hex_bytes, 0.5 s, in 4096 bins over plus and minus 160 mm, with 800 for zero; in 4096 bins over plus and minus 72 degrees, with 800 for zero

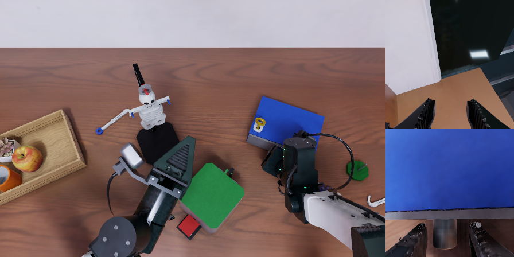R 220 774 302, 0 73 69, 86 34 -37, 37. L -13 488 213, 46 -28 84, 3 -94 -33, 22. Camera 803, -1 90 44, 100 1 0

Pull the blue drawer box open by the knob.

8047EA80080D7FF800FB5800800800800800800C6A
